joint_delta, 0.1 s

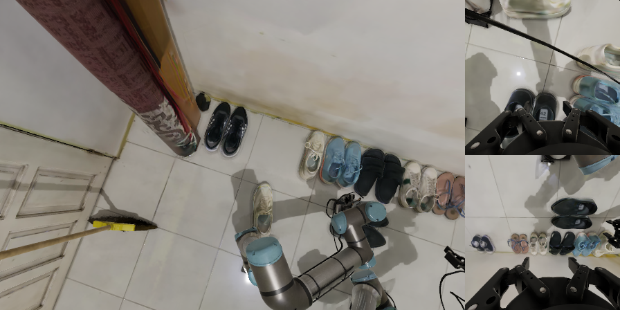R joints 45 -127 111 -96 -70 -42, 373 -360 423, 49 -1 -87, -1 100 -2, 88. L joints 39 -85 110 -115 -92 25, 409 -3 164, -2 -2 -100, 97 25 -2, 77. Camera 303 536 1481, 14 5 -99, 32 -95 0

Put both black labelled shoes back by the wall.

L405564436502511532501
